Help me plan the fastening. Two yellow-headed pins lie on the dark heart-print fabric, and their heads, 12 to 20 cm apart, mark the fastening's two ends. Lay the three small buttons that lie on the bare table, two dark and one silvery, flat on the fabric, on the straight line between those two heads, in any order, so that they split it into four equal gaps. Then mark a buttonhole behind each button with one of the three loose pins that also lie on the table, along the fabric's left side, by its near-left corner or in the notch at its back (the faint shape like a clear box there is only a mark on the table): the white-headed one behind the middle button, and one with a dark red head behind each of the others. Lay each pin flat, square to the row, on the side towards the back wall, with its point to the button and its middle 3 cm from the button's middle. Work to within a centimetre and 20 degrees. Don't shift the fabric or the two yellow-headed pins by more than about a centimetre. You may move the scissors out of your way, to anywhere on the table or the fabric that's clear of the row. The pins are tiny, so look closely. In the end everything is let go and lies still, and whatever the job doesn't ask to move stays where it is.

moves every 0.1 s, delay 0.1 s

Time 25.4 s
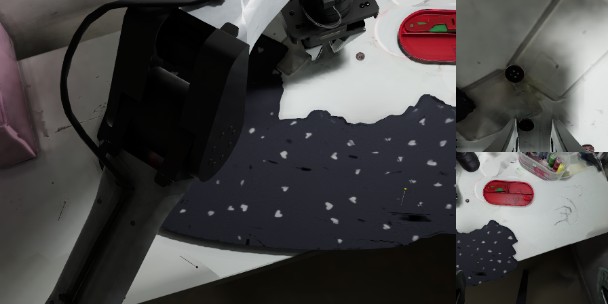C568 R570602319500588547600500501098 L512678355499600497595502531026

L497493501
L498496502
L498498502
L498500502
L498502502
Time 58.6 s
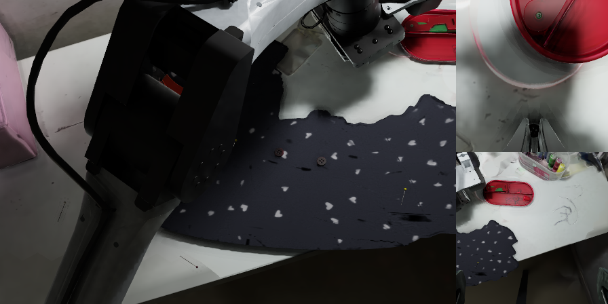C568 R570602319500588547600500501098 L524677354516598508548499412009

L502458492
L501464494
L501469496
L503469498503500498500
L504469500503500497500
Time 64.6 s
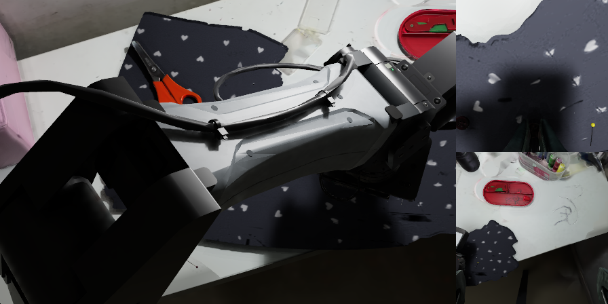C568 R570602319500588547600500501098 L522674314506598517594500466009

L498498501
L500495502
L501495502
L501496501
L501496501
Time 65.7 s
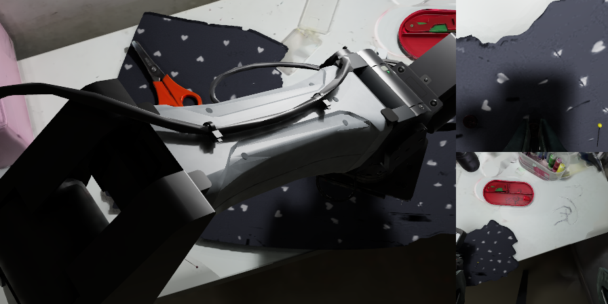C568 R570602319500588547600500501098 L521674314506598519594501466009

hold
L500501499499500501512
L500501499499500501512
L500501499499500501508
hold
hold
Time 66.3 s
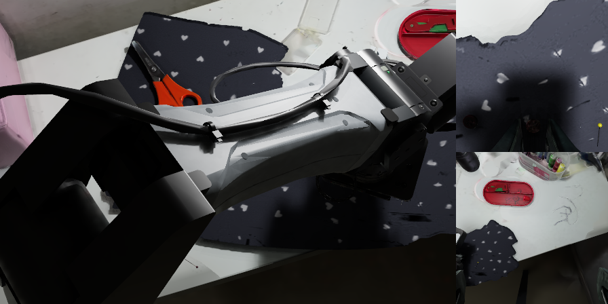C568 R570602319500588547600500501098 L521674314506598519594501466020

hold
L501485500
L502470501
L495466501
L485468499499499499500
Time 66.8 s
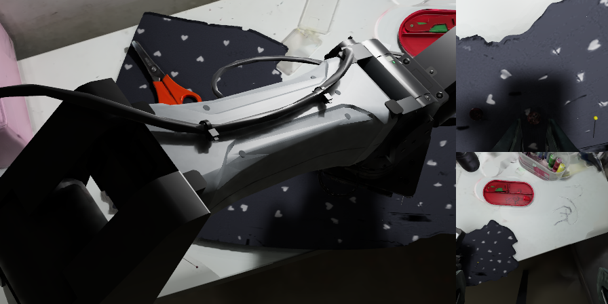C568 R570602319500588547600500501098 L521670314505598518594502466020

L468476495
L458483494498498500500
L459492493497498501500
L460496492497499502500
L461498493
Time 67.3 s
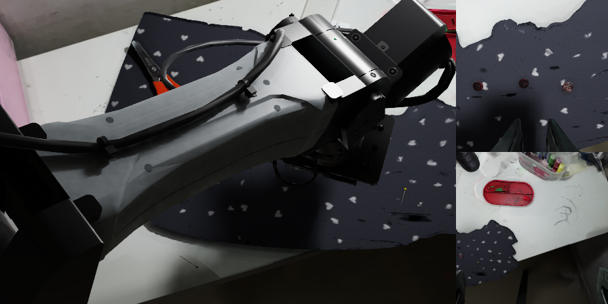C568 R570602319500588547600500501098 L510661314505598518595501469020

L459499492
L456498493498500500500
L457498494
L459500493497501499500
L458501493497501499500
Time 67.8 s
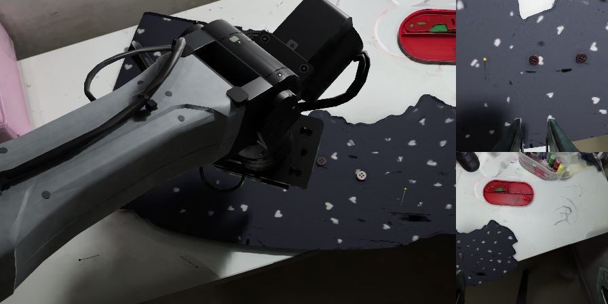C568 R570602319500588547600500501098 L493660312503599517596502471020

L459502493497502499500
L460503492497502500500
L460504491497502500500
L459505491498503500500
L460505490497503499500
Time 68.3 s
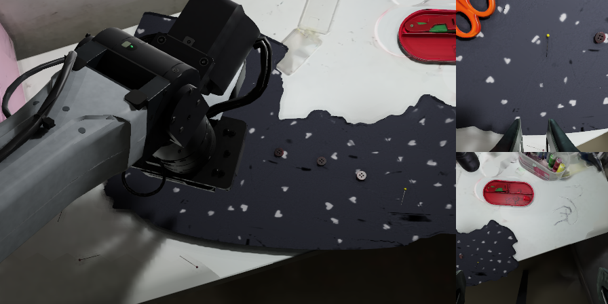C568 R570602319500588547600500501098 L476659312502599515596502473020

L459505490497503499500
L460506491497503499500
L462507490497503499500
L462509490497504499500
L463509490498504499500
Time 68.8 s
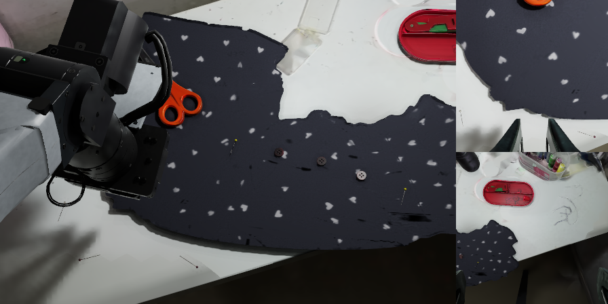C568 R570602319500588547600500501098 L458660310501599513597502476020

L464509491498504499500
L465511492498505498500
L467512493499505498500
L470512493499505498500
L480510496500506498500
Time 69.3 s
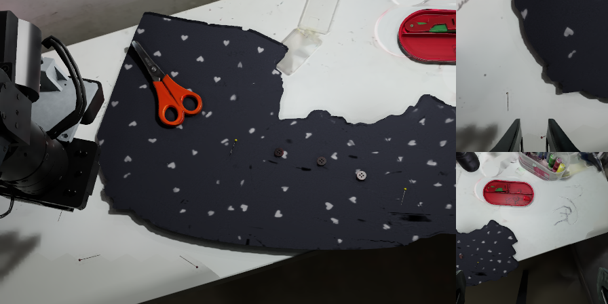C568 R570602319500588547600500501098 L440663307501599510598502478020

L486511499500505497500
L490514500500504497500
L492517499499503497500
L494517499499503497500
L496513500500502497500
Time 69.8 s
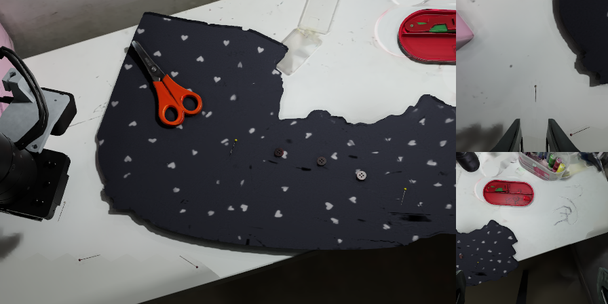C568 R570602319500588547600500501098 L433666306501600509597502475020

L499513501501501497500
L502514501501501497500
L504515500500501497500
L504516500500501497500
L503513500500500497500
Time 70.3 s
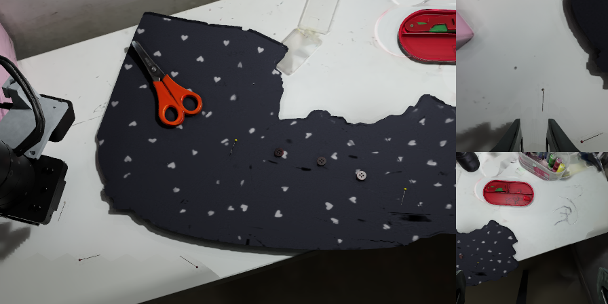C568 R570602319500588547600500501098 L432669306501600509597502474020

L504510500501500497500
L504508500501500497500
L504507500500500497500
L504506500500500497500
L504505500500500497500
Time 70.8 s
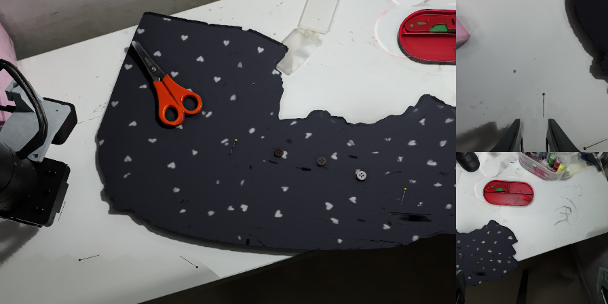C568 R570602319500588547600500501098 L432671306501600510596502474020

L503505499
L502504499
L501502499
hold
hold
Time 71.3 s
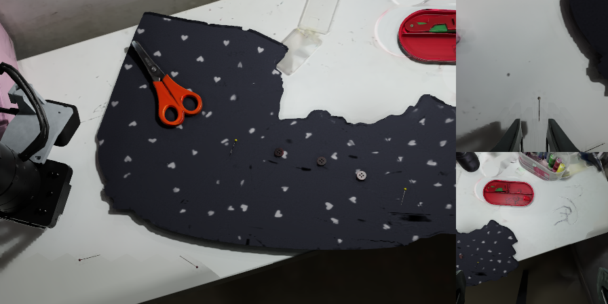C568 R570602319500588547600500501098 L433672306503599510597499474020

hold
L500505498497500501500
L501508497495500501500
L501509497495500502500
L500508498495500502500
L500507499495500504500
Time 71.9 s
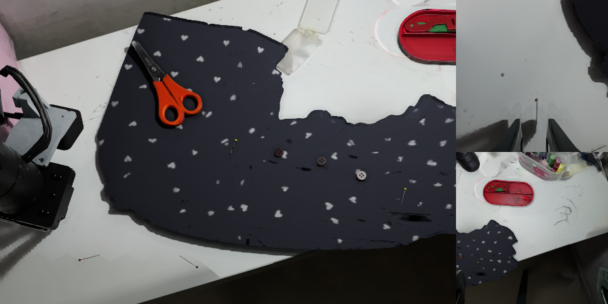C568 R570602319500588547600500501098 L433675305504600506596497474020

L500507498494500504500
L499507499494500504500
L497506500496499504500
L496503502498499504500
L496502503499499504500
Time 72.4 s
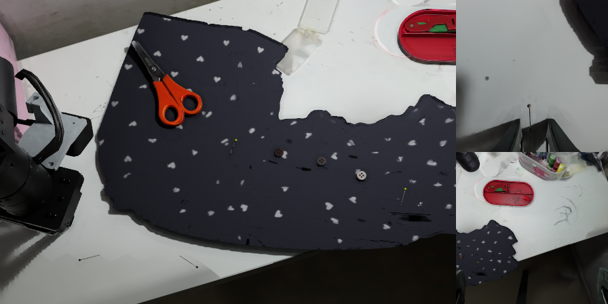C568 R570602319500588547600500501098 L434678304504600499596496472020

L497502503499499504500
L497502503499499503500
L497502503499498503500
L497502503499498503500
L497502503499498503500
L497502503499499503500
L497502503499499503495
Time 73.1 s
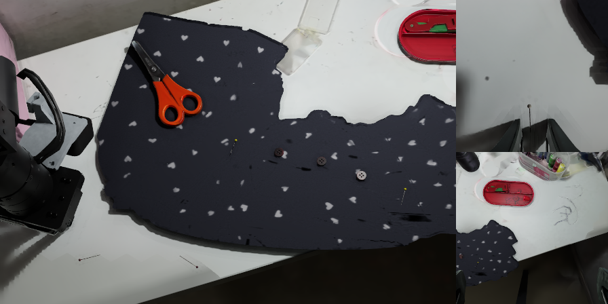C568 R570602319500588547600500501098 L434678304503600499596497472020

L497502503499499503495
L497502502499499503495
L498502502499499502495
L499502502499499502495
L499501502499499502495
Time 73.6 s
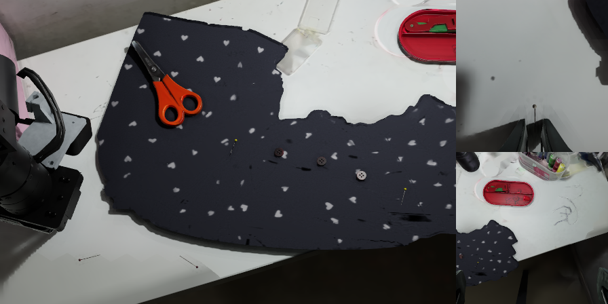C568 R570602319500588547600500501098 L433678304501600498596498472013

L500501502499499501495
L501501501499499500495
L502501501499499500495
L503501500
L503501500
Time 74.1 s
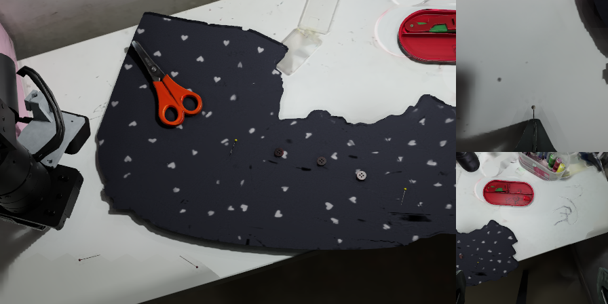C568 R570602319500588547600500501098 L432678305500600499596500473000

L502501500
L502501500
L502490500
L502479500
L507475503
L511473507
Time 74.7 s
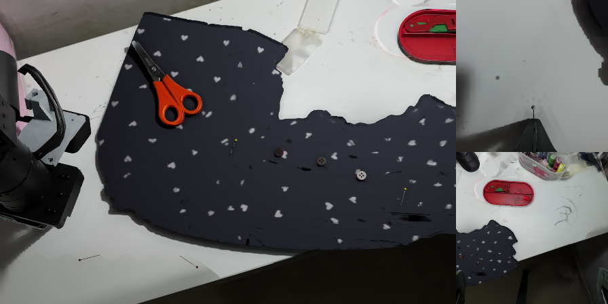C568 R570602319500588547600500501098 L433676305500600498596499473000

L510479504
L505485501
L500489499
L499490501
L499490502
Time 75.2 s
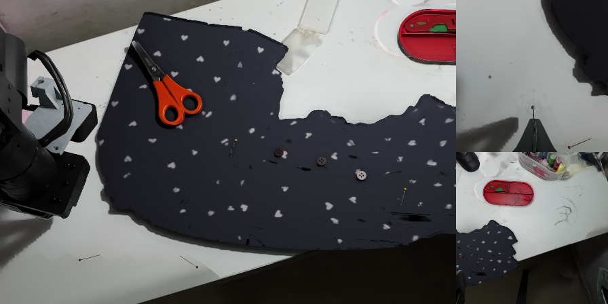C568 R570602319500588547600500501098 L435673306500600496596499472000

L499490503
L499491503
L499494503
L499498501
hold
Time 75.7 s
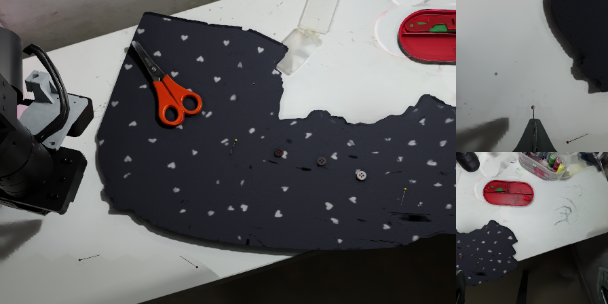C568 R570602319500588547600500501098 L435670306500600499596499473000

hold
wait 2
L506493502
L513486504
L526482507500501500500
L534483507
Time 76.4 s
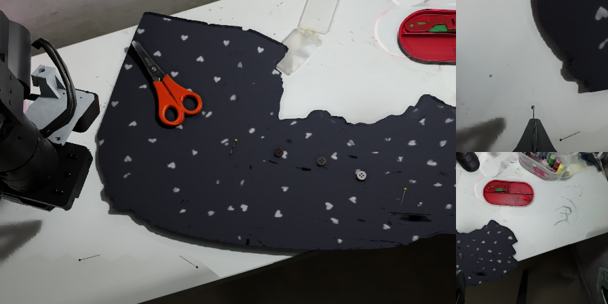C568 R570602319500588547600500501098 L438668308500600499596500472000

L530488503
L531492502498498500500
L533494504498497500500
L536495506498497500500
L538498507497497501500
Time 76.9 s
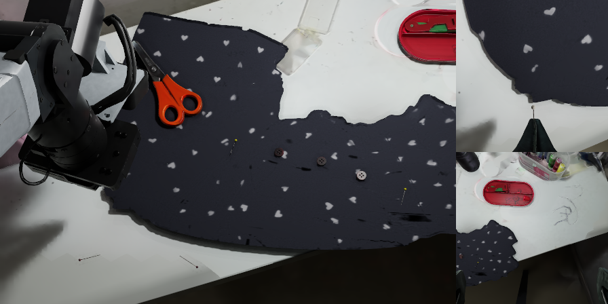C568 R570602319500588547600500501098 L453662311500600501595500468000

L538499507497496501500
L536500507497496501500
L537501507498496501500
L537502508498496501500
L536502507498497501500
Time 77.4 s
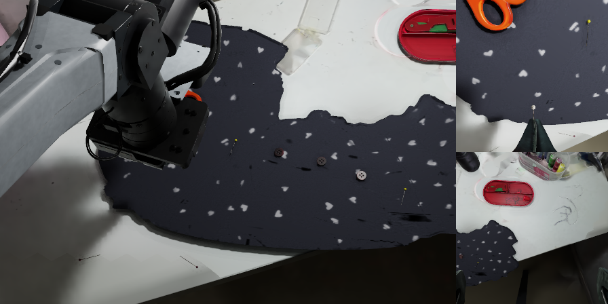C568 R570602319500588547600500501098 L470660315500600501594500467000

L537503508498497501500
L538504508498497501500
L537505508497498502500
L537507508497498502500
L537508508497498502500
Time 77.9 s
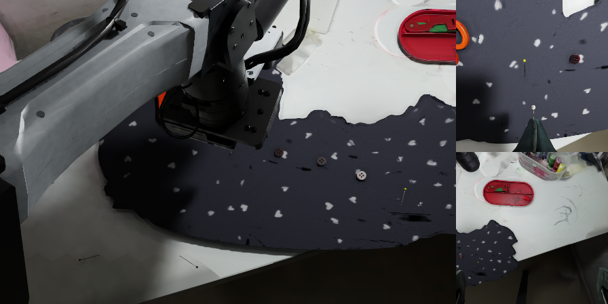C568 R570602319500588547600500501098 L487659319501600501594500466000

L536508507497498502500
L537511507498498502500
L537513507498498502500
L535514506497498502500
L530519505497499502500
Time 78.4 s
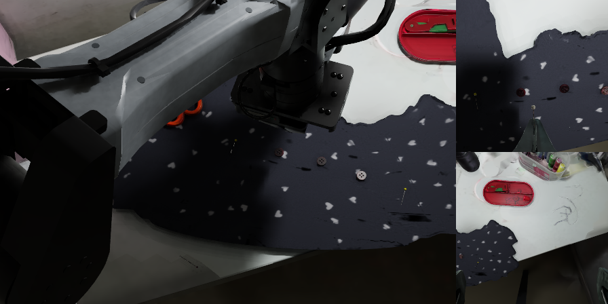C568 R570602319500588547600500501098 L504660323501600501594499466000

L523522504497499502500
L515522502497499503500
L508524501498499502500
L503524500
L500523500
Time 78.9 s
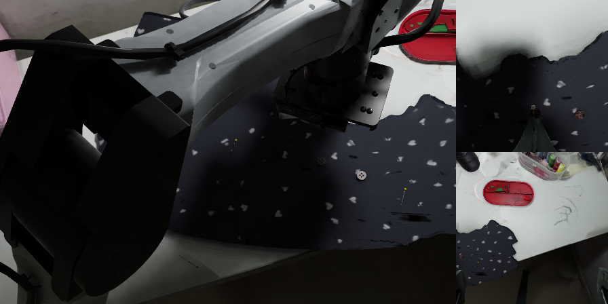C568 R570602319500588547600500501098 L512665324500600500594500466000

L498525498498499502500
L498525497497500502500
L497526497497500502500
L497527497497500503500
L497527497497500503500
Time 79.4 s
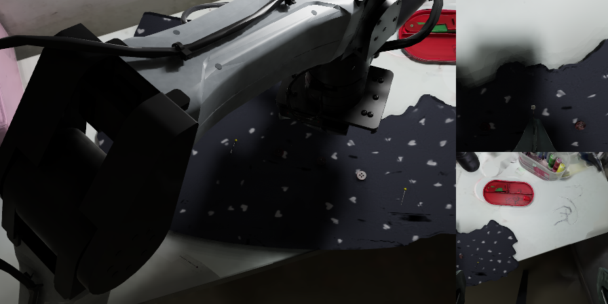C568 R570602319500588547600500501098 L512668325501600501594500466000

L497524497497500503500
L496521496497500502500
L496518496497500502500
L496517496497500502500
L496516496498500502500
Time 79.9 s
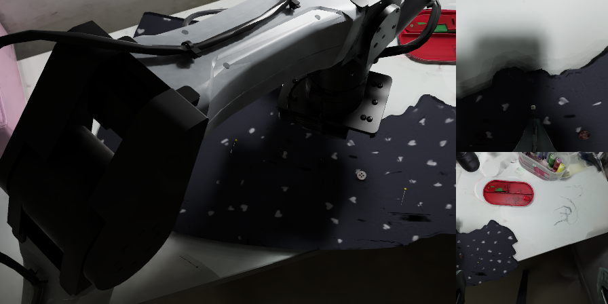C568 R570602319500588547600500501098 L512670325501600501594500466000

L496516496498500503500
L496514497498500503500
L498510498
L499504499
hold
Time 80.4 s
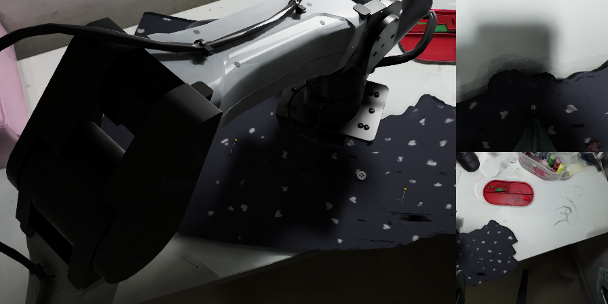C568 R570602319500588547600500501098 L511674324498600498594501466000

hold
hold
L500499500500500500513
L500499500500500500513
L500499500500500500510
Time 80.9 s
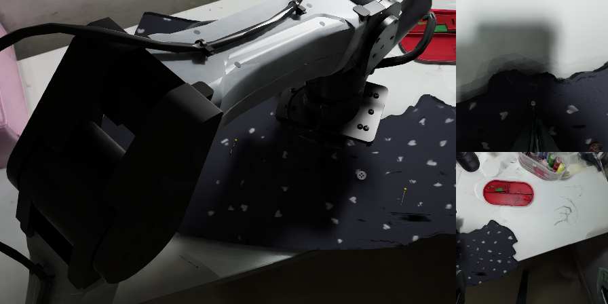C568 R570602319500588547600500501098 L511674324498600498594501466007

hold
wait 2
L500484500
L500468500
L500465500500508499500
L499465500501516498500
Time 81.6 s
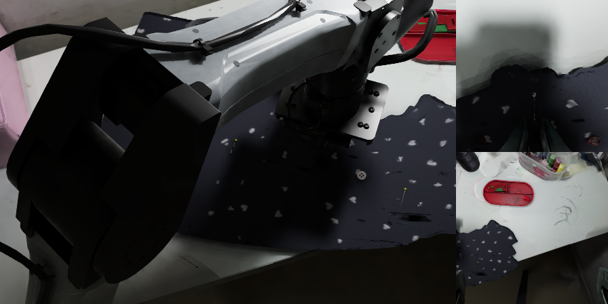C568 R570602319500588547600500501098 L511672324498600498594501466012

L491470493501523499500
L486471489501527499500
L481473485502529498500
L476478482501531498500
L474484481501531499500
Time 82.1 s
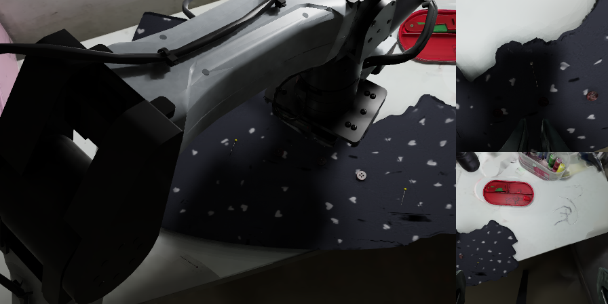C568 R570602319500588547600500501098 L508665320498600498583501444012

L476487483501531498500
L477489485502531498500
L476489486502531497500
L477490487503531497500
L478491488503531496500
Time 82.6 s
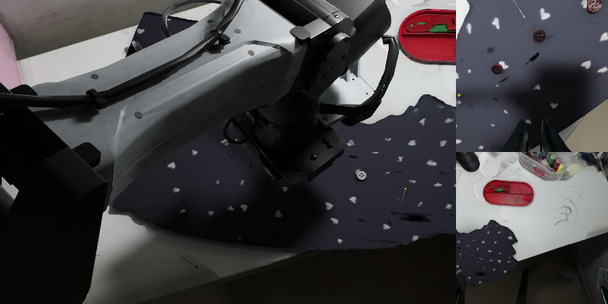C568 R570602319500588547600500501098 L498663311496600495558499419012

L478493488503531497500
L478494488503531497500
L478495488503531497500
L478496488503531497500
L478497488502531497500
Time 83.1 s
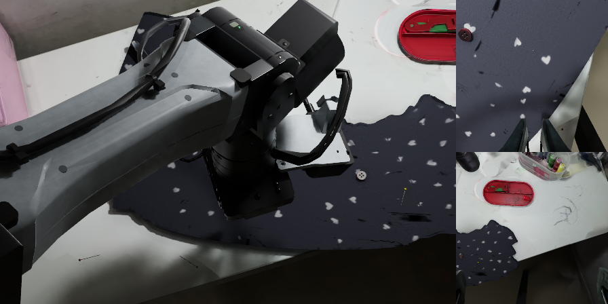C568 R570602319500588547600500501098 L488662303496600496527497404012

L478499487502531497500
L478500487502531497500
L478501486502531497500
L479502486502531497500
L479504487502531497500
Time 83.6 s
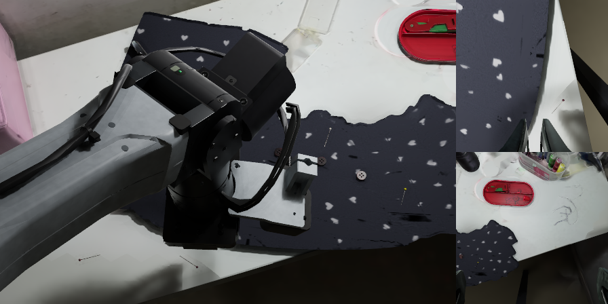C568 R570602319500588547600500501098 L480664297496600497496497400012

L481507488502530497500
L484508490502528497500
L488506493502524497500
L493506497502523497500
L496506500502522497500
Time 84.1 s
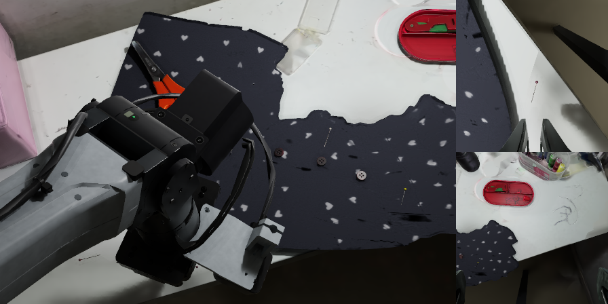C568 R570602319500588547600500501098 L472668291497600497462496408012

L497507500502520498500
L498504501502515498500
L499504502502510498500
L500504503502506497500
L500506502502503498500
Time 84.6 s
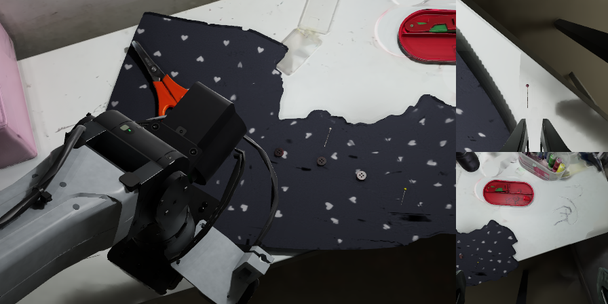C568 R570602319500588547600500501098 L471670290497600498447496416012

L500507502502502498500
L501504502
L501502502
hold
hold
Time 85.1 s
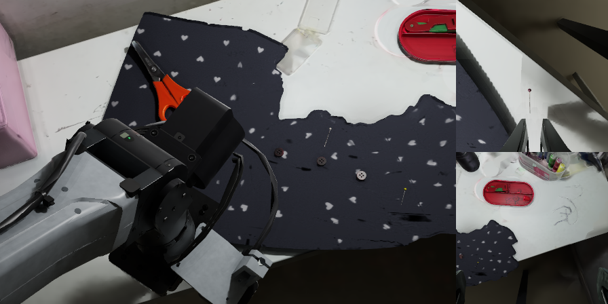C568 R570602319500588547600500501098 L471672290498600499445498416012

hold
hold
hold
hold
hold
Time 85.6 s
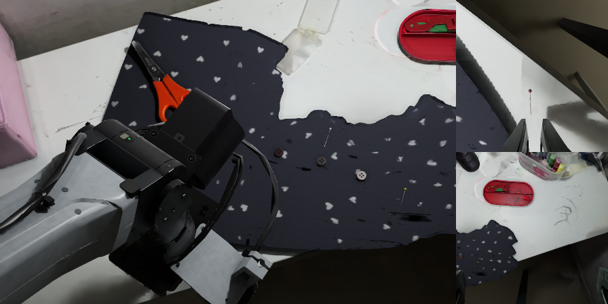C568 R570602319500588547600500501098 L471673290498600499444498417012

hold
hold
hold
L501504500
L502508500
